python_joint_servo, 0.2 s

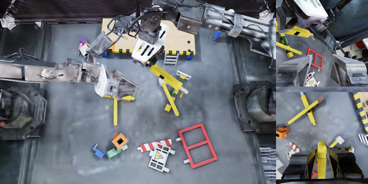R joints -19 19 -20 11 90 13, 104 -25 211, -18 7 -98, 84 -52 -19, 16. L joints 3 -16 35 -48 6 -2, 1 15 279, -4 -92 -40, -63 -28 72, 36. Camera -177 20 787, 31 -1 -95, -3 -100 0
right.servo_j([-0.338, 0.327, -0.355, 0.193, 1.575, 0.229])
right.gripper.move(0.016)
left.servo_j([0.057, -0.287, 0.618, -0.842, 0.104, -0.036])
left.gripper.move(0.036)

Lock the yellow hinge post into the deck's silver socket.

right.servo_j([-0.338, 0.333, -0.376, 0.199, 1.576, 0.226])
right.gripper.move(0.000)
left.servo_j([-0.041, -0.229, 0.608, -1.037, -0.166, 0.016])
left.gripper.move(0.035)
